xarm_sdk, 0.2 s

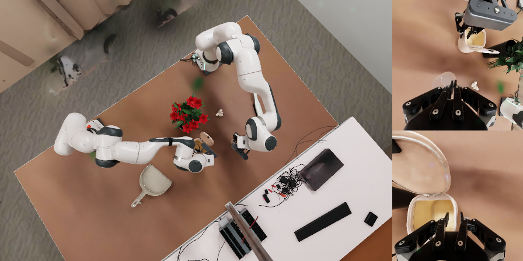R 556 45 112, -6 26 -96, 98 17 -1, 37. L 603 259 242, -26 -16 -95, -95 -16 28, 6. Camera 542 -7 1472, -11 8 -99, 58 81 0
right.set_servo_cartesian([555.7, 45.4, 112.4, -179.4, -15.5, 99.9])
right.set_gripper_position(350)
left.set_servo_cartesian([603.3, 258.8, 241.8, 163.4, -6.5, -78.5])
left.set_gripper_position(53)

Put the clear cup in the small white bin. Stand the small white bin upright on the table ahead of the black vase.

right.set_servo_cartesian([557.5, 47.0, 117.2, -179.7, -15.9, 100.1])
right.set_gripper_position(348)
left.set_servo_cartesian([603.2, 258.8, 241.8, 163.4, -6.5, -78.5])
left.set_gripper_position(0)
